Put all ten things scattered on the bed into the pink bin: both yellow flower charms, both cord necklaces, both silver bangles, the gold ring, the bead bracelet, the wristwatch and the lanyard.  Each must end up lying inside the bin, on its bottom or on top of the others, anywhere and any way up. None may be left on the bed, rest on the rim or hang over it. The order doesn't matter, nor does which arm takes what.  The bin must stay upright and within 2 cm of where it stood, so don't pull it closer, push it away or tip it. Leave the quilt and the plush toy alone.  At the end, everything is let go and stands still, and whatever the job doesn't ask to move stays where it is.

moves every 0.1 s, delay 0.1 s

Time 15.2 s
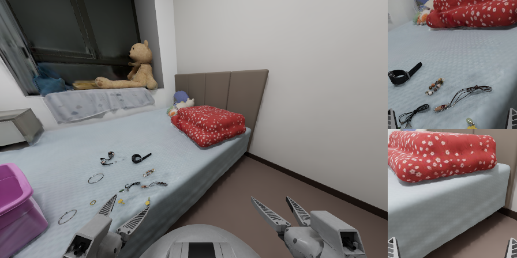C525 R570604319499535594600500501119e549539163 L441607317501536593594530487119e457539161 E500524

B516495497
B512496498
B507497499
hold
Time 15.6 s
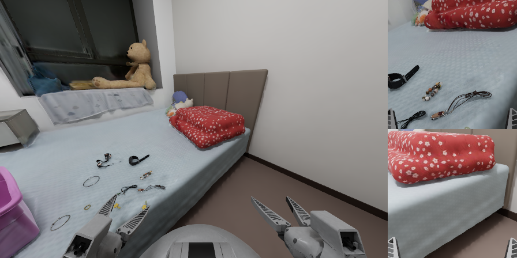C524 R570603316501535594600500499119e547538161 L442606316502536593594530486119e454538160 E500524

hold
hold
hold
E500693
E500693
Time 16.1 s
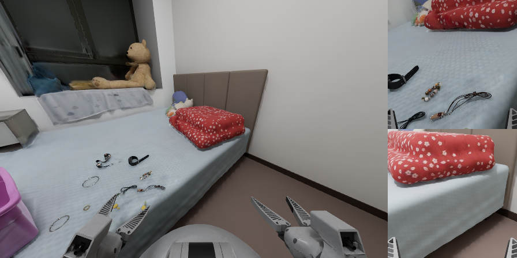C525 R570604318500535594600500500119e547539163 L441607318502536593594530486119e455539162 E500529

E500653
E500578
E500521
hold
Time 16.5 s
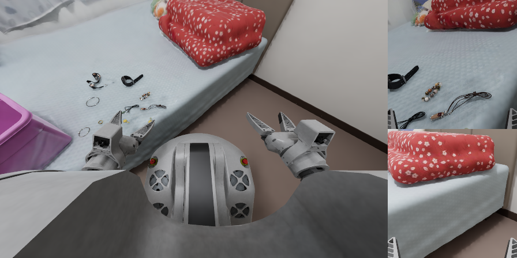C562 R571592316500535594600500500119e548527160 L442595314501536593594530487119e456527159 E500562

hold
L490500502499496497500
L480500503499493494500
L471500506499490492500e488511500
L466500507499488490500e483516500
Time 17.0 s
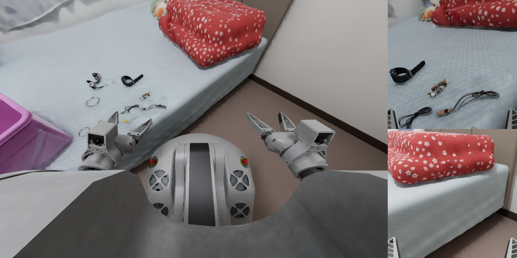C562 R571592316500535594600500500119e548527160 L436595315497538593597525493119e457530159 E500562

L468500509499488490500
L467499510499488491500
L465498511500487491500e494536507
L466498512501487490500e489540510
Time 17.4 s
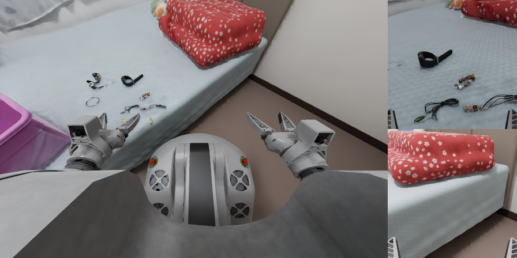C562 R571592316500535594600500500119e548527160 L422596318486541590599511510119e455540161 E500562

L469499514501488491500
L468498515501488491500
L467496516502488491500e488556526
L469496517502489491500e489558533
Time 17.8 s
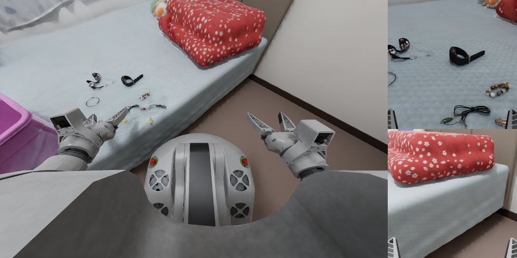C562 R571592316500535594600500500119e548527160 L408597322476544587596498528119e452558167 E500562

L470497518503489492500
L469497519503489492500
L469497519503488491500
L470496522504488491500e492549559
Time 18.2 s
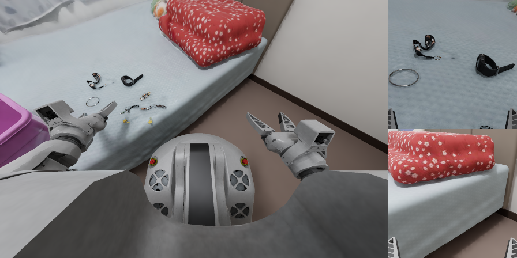C562 R571592316500535594600500500119e548527160 L395597327467546583589486543119e450580183 E500562

L470496523505489492500e487537555
L467497521503489493500
L471497522504490492500
L472494525505490492500e488519551
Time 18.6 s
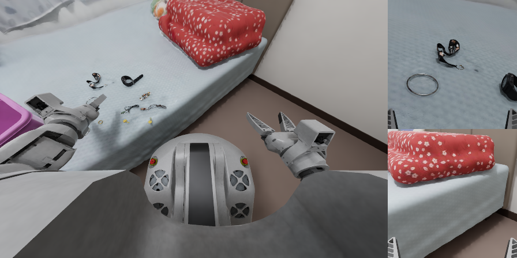C562 R571592316500535594600500500119e548527160 L382597335459547578579475557119e447596207 E500562

L470496523504489492500e484512541
L469496522504489493500
L471495524505489493500
L473495524506490492500
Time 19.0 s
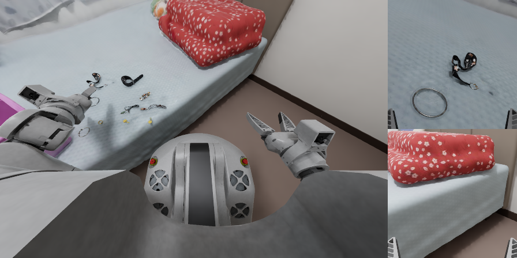C562 R571592316500535594600500500119e548527160 L370597343452548574566464566119e443602226 E500562

L472495524506489492495e480500524
L471496524505489492495e480499524
L470497521505489492500
L472494523506489491500
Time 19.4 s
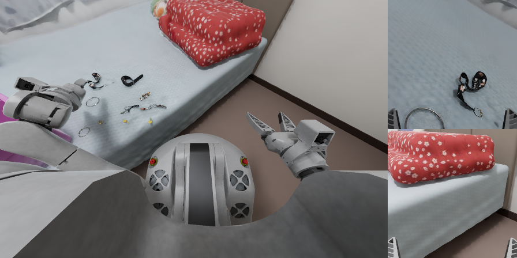C562 R571592316500535594600500500119e548527160 L359596352447549569551453572114e439602240 E500562

L474494525507488489500e516494564
L478492529508488488500
L478490526509487488495
L479489523510487487495e512480554
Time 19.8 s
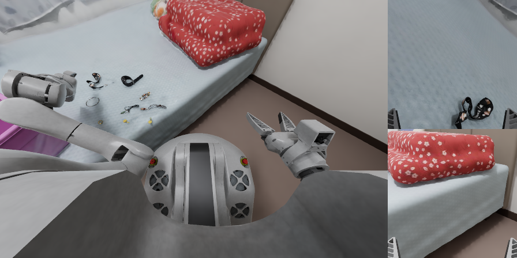C562 R571592316500535594600500500119e548527160 L347594360442551563530441575112e445599264 E500562

L481490518509488487500
L486487519509488487500
L488486516510488486500
L490486514510489486500
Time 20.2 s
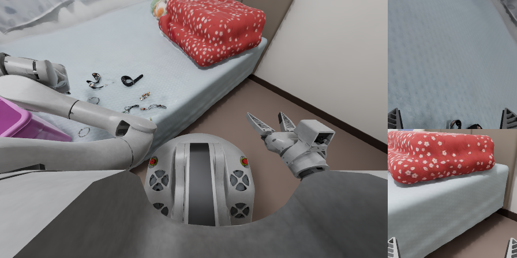C562 R571592316500535594600500500119e548527160 L339591366440555558505430571108e449590284 E500562

L493486511510489486495
L494485510509488486495
L496485508509489486495
L497485508510489486500
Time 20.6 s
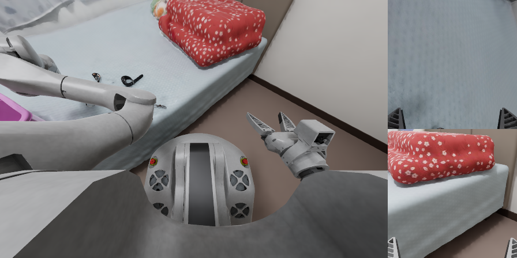C562 R571592316500535594600500500119e548527160 L335588367441560554479424561103e454576301 E500562

L498486505509489486500
L499487504508489486500e508449529
L501486503508489486500e507447526
L502483505509489486500
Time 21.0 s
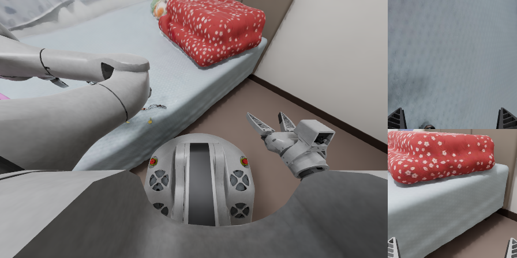C562 R571592316500535594600500500119e548527160 L333586367445566551454425548101e457558312 E500562

L502486503508488485495
L502491499506488485495e500448515
L503490500506488485500
L503488501507488485500
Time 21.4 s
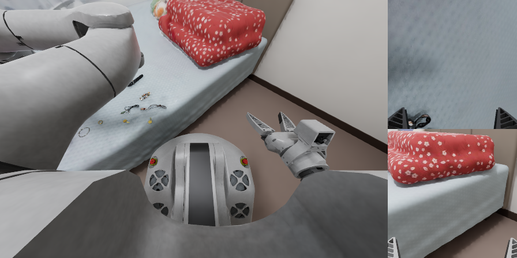C562 R571592316500535594600500500119e548527160 L334583366451573548433434532095e458539319 E500562

L504495498505488485500
L504496499504488485500
L506499499503488485496e491455501
L507501499502488485500e488457499
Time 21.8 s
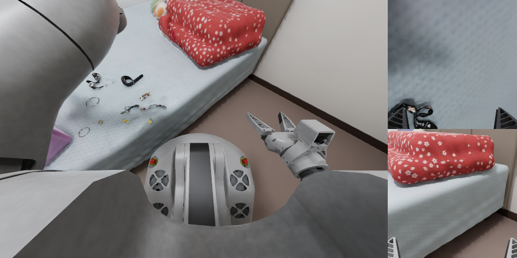C562 R571592316500535594600500500119e548527160 L337583365460580544416449516095e455523321 E500562

L506501500502487485500
L506504499501487485500
L509512497498488485500e481472496
L509513499498487485500e479475495
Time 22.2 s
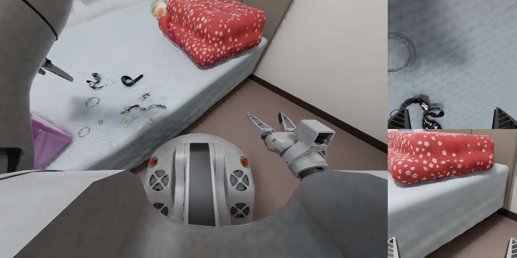C562 R571592316500535594600500500119e548527160 L340587363471588537405468501091e450510321 E500562

L508513500497486486500
L509517498495487487500
L512523497494487487500e474498496
L511522497494487488500e471502496
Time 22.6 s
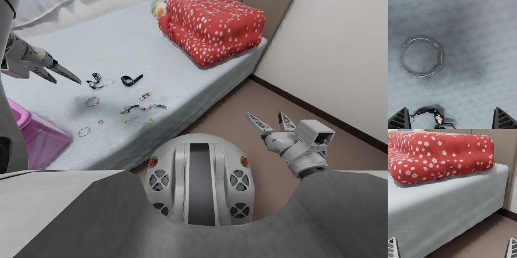C562 R571592316500535594600500500119e548527160 L345594363483595527402487484091e441506319 E500562

L504512498496491493500
L503512498496493495500
L506516497495493495500e482505496
L507516497495493495500e481503495
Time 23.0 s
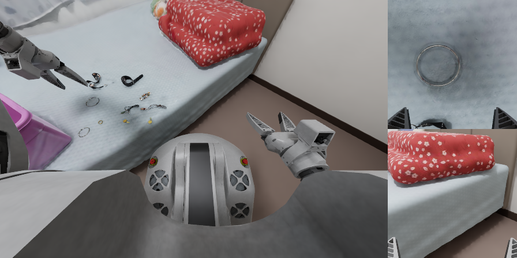C562 R571592316500535594600500500119e548527160 L348601363490598519404496472091e433508318 E500562

L502508498497494497500
L501506498497496498500
L502508498497497498500
L503508498498497498500e488500495
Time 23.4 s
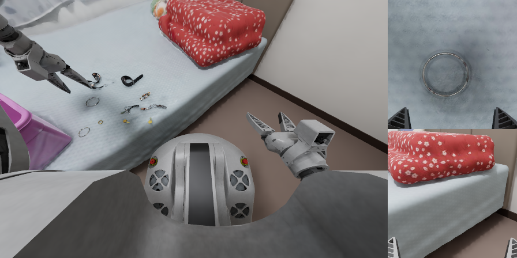C562 R571592316500535594600500500119e548527160 L350604362493599514406498466091e427510317 E500562

L503507498498497498500e488496495
L499501500499497499500
L499502499498498499500
L501505498498498499500
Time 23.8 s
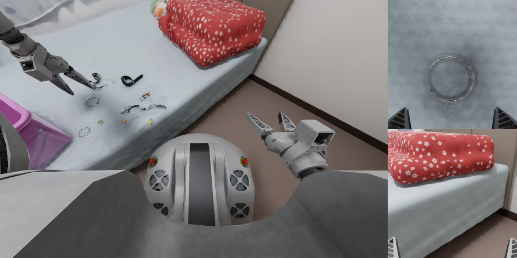C562 R571592316500535594600500500119e548527160 L351607362495599511407500463091e423511316 E500562

L502505498e492499496
L502503499e495495497
L498497500
L498499499
